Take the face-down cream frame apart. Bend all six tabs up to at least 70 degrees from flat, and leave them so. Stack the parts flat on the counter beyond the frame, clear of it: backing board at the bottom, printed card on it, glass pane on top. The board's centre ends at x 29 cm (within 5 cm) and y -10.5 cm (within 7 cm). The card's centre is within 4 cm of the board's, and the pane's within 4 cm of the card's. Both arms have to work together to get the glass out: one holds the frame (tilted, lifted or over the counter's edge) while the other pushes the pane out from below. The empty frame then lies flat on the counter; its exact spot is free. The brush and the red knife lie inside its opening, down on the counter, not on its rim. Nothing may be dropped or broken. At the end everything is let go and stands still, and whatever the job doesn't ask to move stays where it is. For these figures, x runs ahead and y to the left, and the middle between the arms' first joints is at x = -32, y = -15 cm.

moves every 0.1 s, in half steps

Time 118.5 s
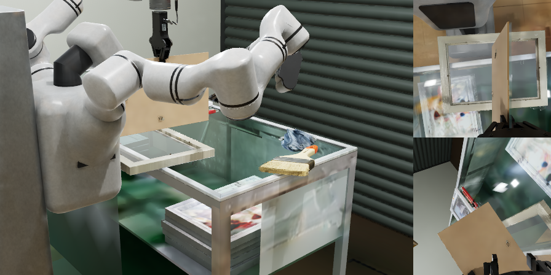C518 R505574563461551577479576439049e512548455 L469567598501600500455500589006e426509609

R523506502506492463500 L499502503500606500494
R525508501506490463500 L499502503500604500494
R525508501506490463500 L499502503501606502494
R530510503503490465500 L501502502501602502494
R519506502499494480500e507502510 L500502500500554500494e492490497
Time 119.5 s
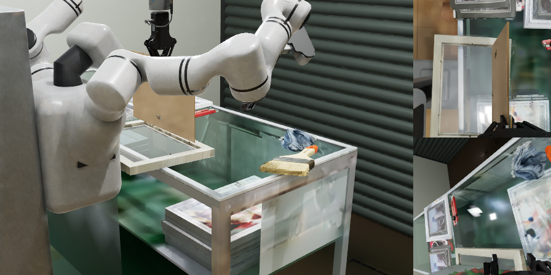C518 R520580563476570567532571437049e517544464 L468567599499600500578500563006e425510609

R555526504481482471500 Le489486496
R555526504481482471500 Le487484495
R555528504484482472500 L504494500
R555528504484482472500 L504496500
R557530503482484473500
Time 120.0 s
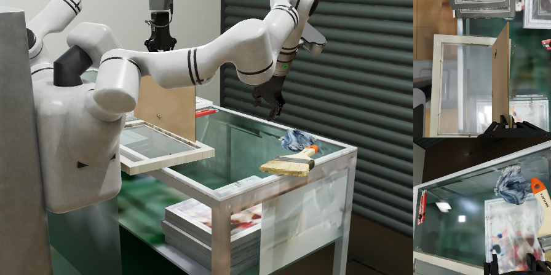C518 R536589562488586550560546435049e520539480 L468567599500600500577500563006e424508608

R555528504481484471500
R555530504481482471500
R555530504481482471500 Le489486492
R532518502490490485500 Le488484490
R529514504493492486500 L501496497
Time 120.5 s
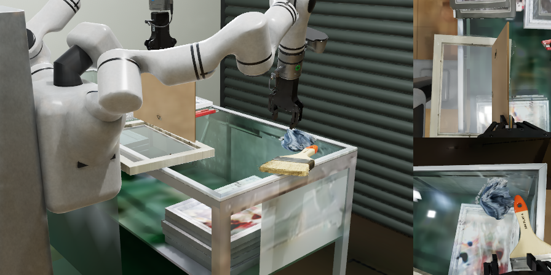C518 R548595562501593537575524439049e521537490 L468567599500600500577500563006e423506608

R536518500489490483500
R536518500489490483500
R520510504495494489500
R517508503496496491500
R518510500493494490500
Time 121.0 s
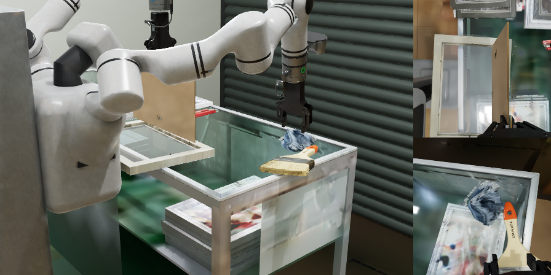C518 R555599562510595531582510443049e521538494 L468567599500600500577500564006e423506607

R518510500494494492500 Le493488490
R514508502496496493500 Le493488490
R514506502496498493500 L504496498
R513506500495496494500
R513506500495496494500
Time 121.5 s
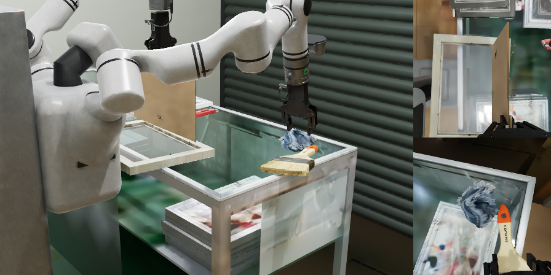C518 R559601562515595527584502446049e521538496 L468567599500600500577500563006e422505607

R513506500497496495500
R507504501
R504502500
R502502499
hold
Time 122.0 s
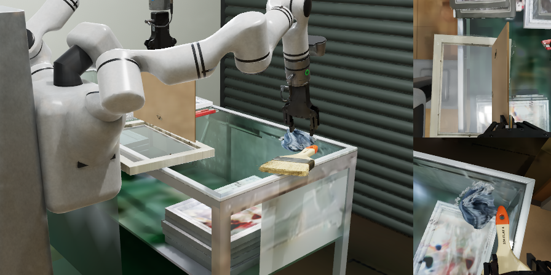C518 R560602562516595527585500448049e521538496 L468567599500600500577500563006e422504606

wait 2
L526500516505500493494
L552502532511500486494
L566502539514500484494
L541502524509500491494
L543502523508500489494
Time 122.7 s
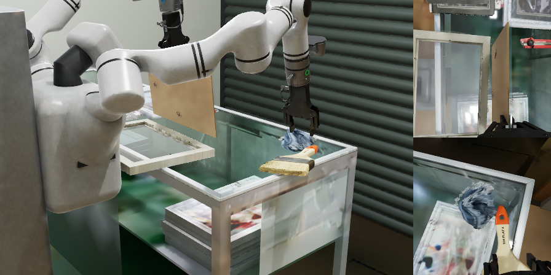C518 R560602562516595527585500448049e521538496 L479567605509599508577488562006e424505604

L554502531512500488494
L565502541514498484494
L541502524508500489494
L542504526508500489494
L554508536512500488494
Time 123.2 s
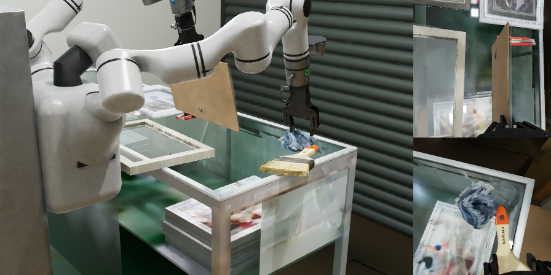C518 R560602562516595527585500448049e521538496 L490568611519597515576476561006e426506603

L564508544514498484494
L561514541513500482494
L560522544515500481494
L554522542516500483494e501520529
L551526544517500480494e497522535
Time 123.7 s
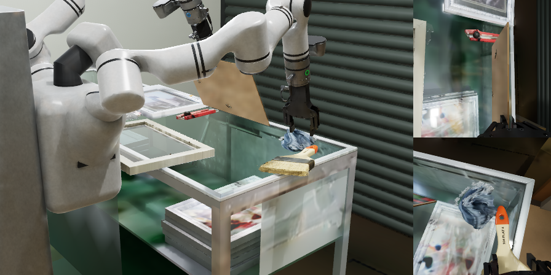C518 R560602562516595527585500448049e521538496 L508572622536589529569454556006e427510607

L550538542517500480494
L546542544516500483494
L545542545517500480494
L543548537518502478494
L535548530517504480494
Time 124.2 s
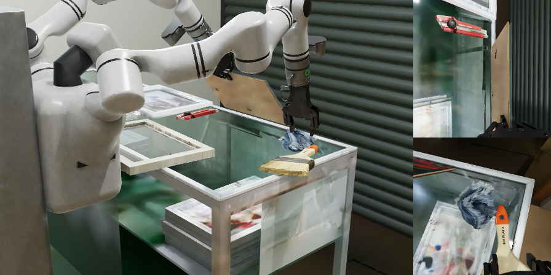C518 R560602562516595527585500448049e521538496 L519583632550576541558435549006e427515613

L521548521521504479494e500536531
L509556509523502475494e507548532
L492572493524504477494
L484574486527504478494
L480560478516506488494
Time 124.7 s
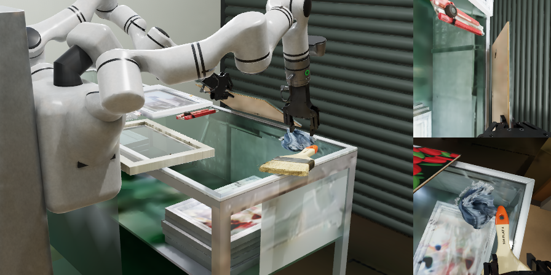C518 R560602562516595527585500448049e521538496 L520596634564555554541417537006e430524618

L480550474506506499494e511566521
L479548481501502502507e506570526
L472568480
L470574479496500506509
L477566480498502505500
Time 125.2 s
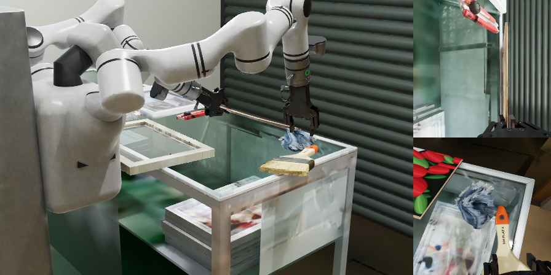C518 R560602562516595527585500448049e521538496 L516607629566552554540415533012e433538621

L481562485498502505507e501564511
L482560487496500506500e497568513
L482556491496498504500
L486544494
L491524496497500504514
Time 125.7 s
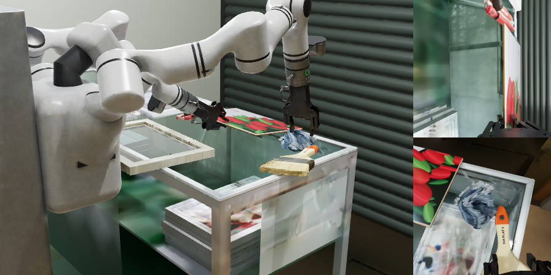C518 R560602562516595527585500448049e521538496 L514616628566553554541415533016e433548622

L493510499497500504510e491520509
L491498496500500500508e491522509
L483500493
L476504483499500503500
L477500480
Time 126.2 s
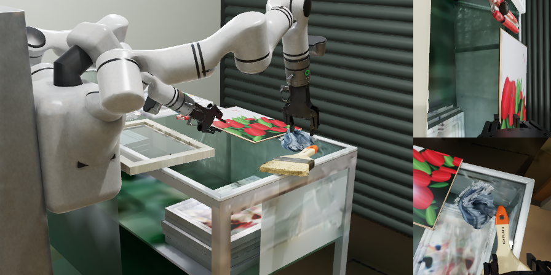C518 R560602562516595527585500448049e521538496 L510617625564555553543416534027e432550623

L476500478498500501500
L474502475e498514501
L463478467488502512500e491480509
L451458464479500526500
L453452477479500526500
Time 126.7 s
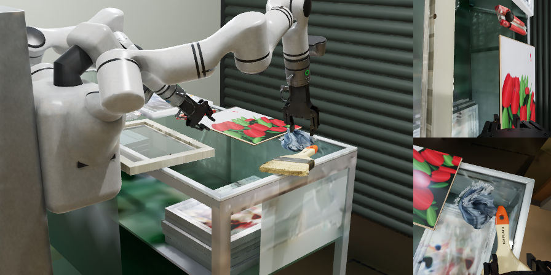C518 R560602562516595527585500448049e521538496 L501613617557568546553426542027e431545624

L454470483479500526500
L450488485478500527507
L453490486478500527507
L448494486478500529509
L448494486478500527505
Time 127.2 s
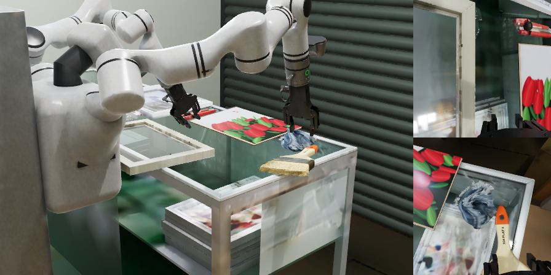C518 R560602562516595527585500448049e521538496 L488610611538588529570452552036e425536627

L453496486479500526507
L458498492482498522505
L465498493487498518500
L479500499492498511500
L484500499494498510500
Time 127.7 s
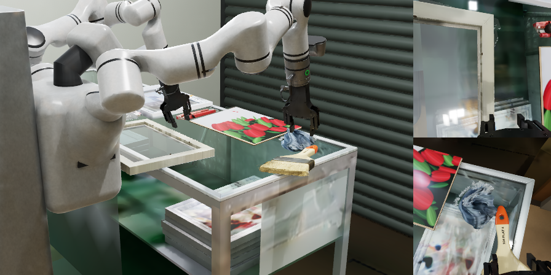C518 R560602562516595527585500448049e521538496 L481609608525595518577469556041e423535628

L480500496494498510500
L480500496493500508500
L485500496493500508500
L484500499494498510500
L483500497494500510500
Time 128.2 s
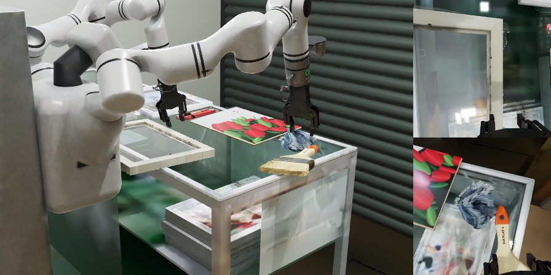C518 R560602562516595527585500448049e521538496 L476609607516598512579480558041e422534629

L484500495495500507500
L490502498
L496502500
L496502502
L496502502
L496502502
L496502502
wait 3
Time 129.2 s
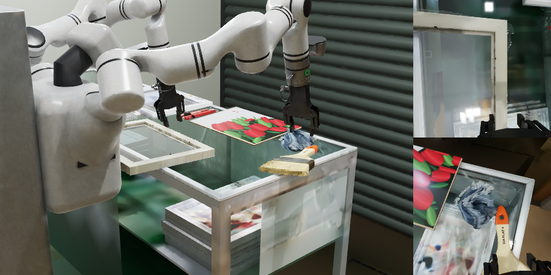C518 R560602562516595527585500448049e521538496 L475609606514598510579483559041e422535629

hold
R504528507 L500526500
R506552513 L503546501
R503550510 L502544499
R503540510 L504532498
R503536510 L504526500
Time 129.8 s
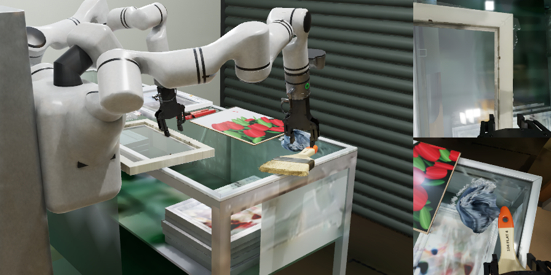C518 R561611565516595527585500448049e521543498 L475617607514598510579483559041e422539630

R504534507 L502524499
R503528505 L502520499
R504516503 L502512499
R503512501 L502504499500500500472
R504512503 L502502499500500500472
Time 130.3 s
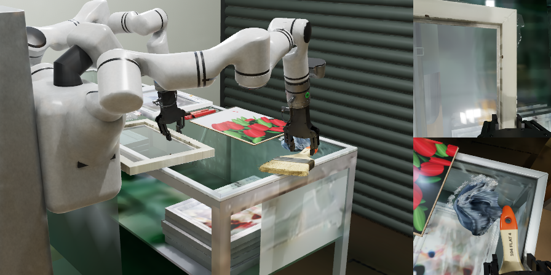C518 R562616566516595527585500448049e522546499 L475620607514599510579483559032e423541630

R504514503 L502502499500500500482
R504514503 L502502499500500500483
R504514503 L502502499500500500483
R504514503
R503510501
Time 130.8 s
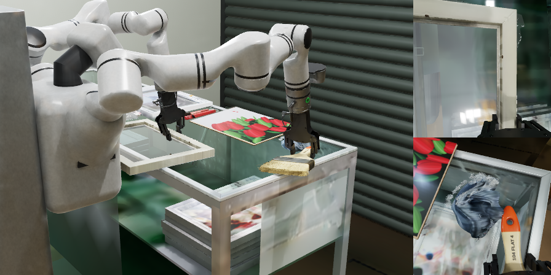C518 R562620567516595527585500448049e522548500 L475620607514599510579483559032e423541630

R502504499500502500460
R502500499499502498460
R502500499499500498471
R500500500500498500479
R500500500500500500479
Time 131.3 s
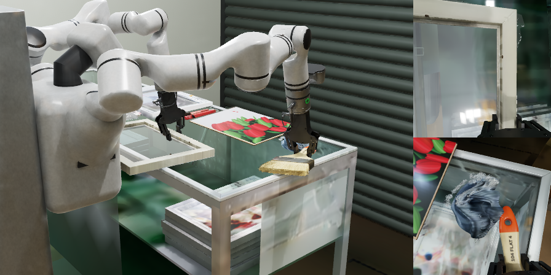C518 R562620567517595527585500448030e522548500 L475620607514599510579483559032e423541630

R500500500500502500479
hold
hold
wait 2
L509500504
L517500512
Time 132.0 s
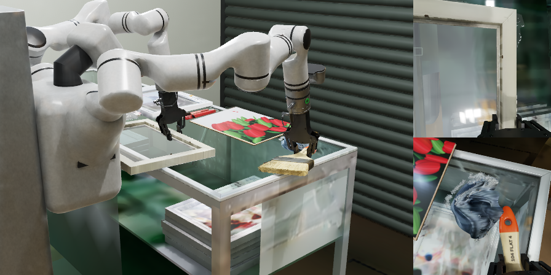C518 R562620567517595526585500447030e522548500 L476620607514599510579483559032e423541630

L538502526502498499490
L554502536503496496490
L563502540503496496490
L563500542503496496490
L539500525
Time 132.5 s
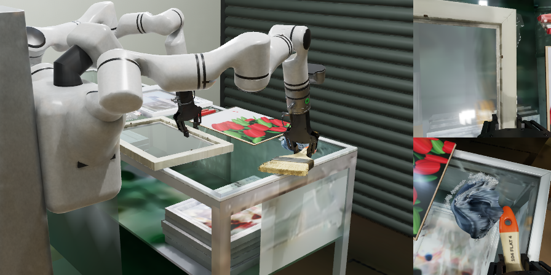C518 R562620567517595526585500447030e522548500 L488620616515598512578481560032e428542626

L539500525501496497490
L552500532
L546500529501496497490
L530500516
L516500505502498499514
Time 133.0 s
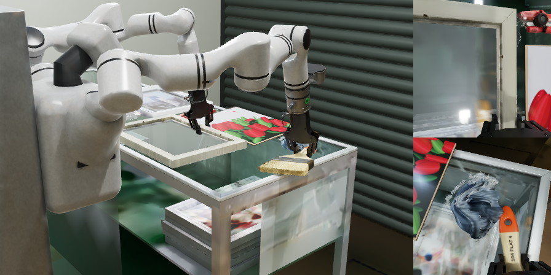C518 R562620567517595526585500447030e522548500 L497620622516598513576480561032e432543622

L507500501502498499507
hold
hold
hold
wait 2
L500496500500500500507
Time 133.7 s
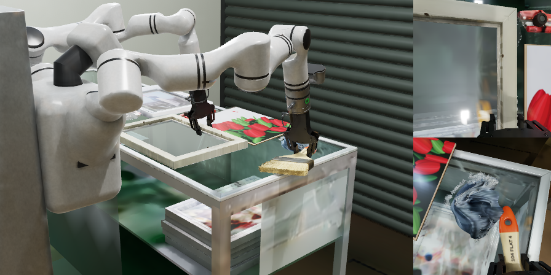C518 R562620567517595526585500447030e522547500 L498620622516598514576479562040e433542622

L499492498500500500507
R497480486 L493458499500500500505
R493460472 L487426500
R495438480 L488436512504514500500
R496428496 L490466525508526503500
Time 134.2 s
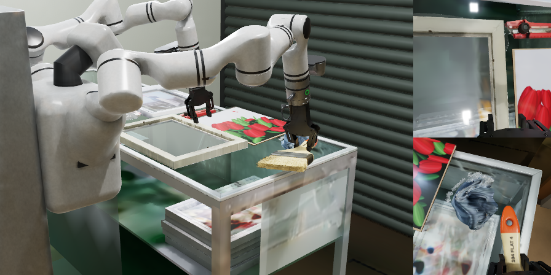C518 R561612563517595525585499447029e522544497 L496610623517598514580478555045e431537622

R497446508 L492486520506518504500
R479464517503486501490 L490492525508520503500
R461474524501474502490 L488494535511530504500
R444478537501468502490 L488494544511532504500
R436488541500464500490 L489496546511532504500
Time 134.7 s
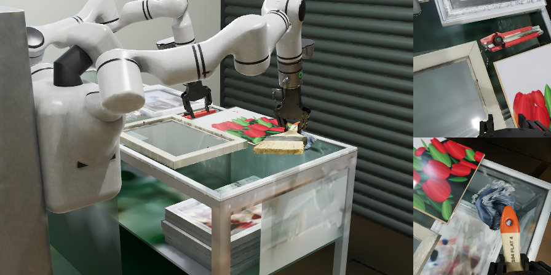C518 R553604569512595528593499464029e521540499 L494608630518597518593478530045e428536624

R454496529501476502490 L493498530508518503500
R454496529501476502490 L491498531508518503500
R444496532500468500490 L492496533511530504500
R451494531503476501490 L491496531508518503500
R454496529501476502490 L490498529506518504500
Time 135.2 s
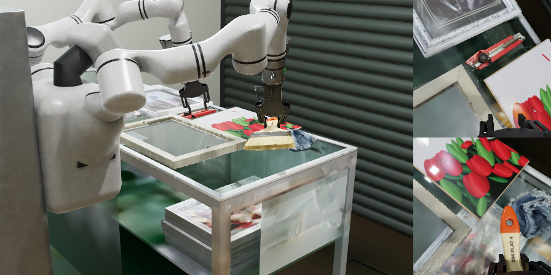C518 R542604575505595530599499486029e520540503 L492608637519596522597479508045e425536627

R445496534500468500490 L491498536509528504500e481510516
R453496530501476502490 L491498531507518501500e485510514
R452496529501476502490 L490498529508520503500
R444498532501470502490 L488498535509530504500
R452496529502476504490e495512525 L492496529505518502500
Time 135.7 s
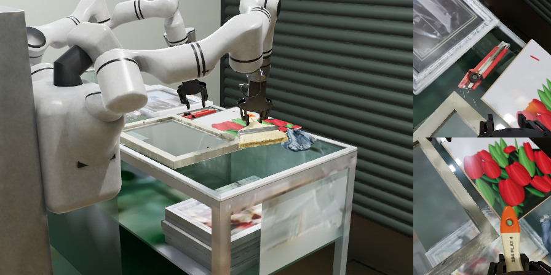C518 R530603583497595531599499511029e519540509 L490607645522595524597482484045e421537630

R453498526501480502490e495512525 L489498528505516502500
R445502529500476500490 L493496530508524503500
R442500531501476502490 L491498531508520503500
R442500531501480502490 L492496529507518501500
R438502533500482500490 L493496526508520503500
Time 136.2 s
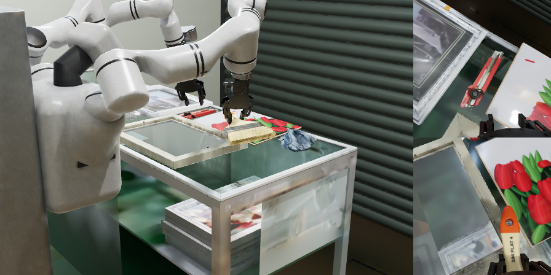C518 R517603589492595530596500528029e516542515 L489606651524593526592486464045e417537633

R428502536500480500490 L490496529508520503500
R451500527501486502490 L495498521504512500500
R453502526501486502490 L491500522503512501500
R443504529501484502490 L493498526506520504500
R428504536501480502490 L490496529508520503500
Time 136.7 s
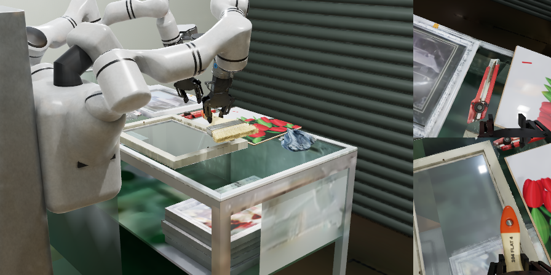C518 R503604597488595528591500541029e513542523 L488606656527592527585491447045e413537634

R450502525500486500490 L493498521504512500500
R450502525500486500490 L493498521505512502500
R441504529501484502490 L495498525506520504500
R432506534501482502490 L494496528505520502500
R452504524501488502490 L491498522503510501500
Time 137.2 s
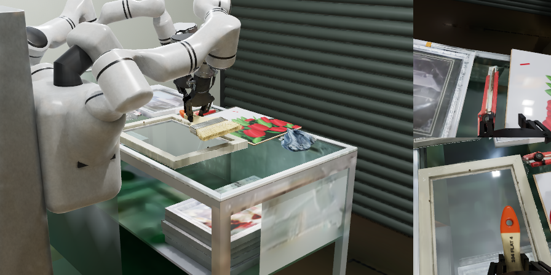C518 R491606603484595526585500552029e507542530 L487605661529592528575496435045e410537636

R459502520500488500490 L492498520503508501500
R462502519500490500490 L495498516503510501500
R462502517501490502490 L495498516503510501500
R471502514501492502490 L494500514503508501500
R477500512 L495500512503504501500
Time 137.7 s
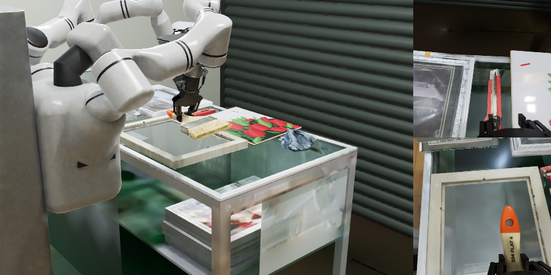C518 R483606607482595525580500559029e503542535 L486605664531591528569499428045e408538637

R479498511500496500490 L496500509502504499500
R482500509500496500490 L497498508
R484500508501496502490 L496498509501504502500
R486500507501496502490 L497498508
R486500507501496502490 L496498506500502500500
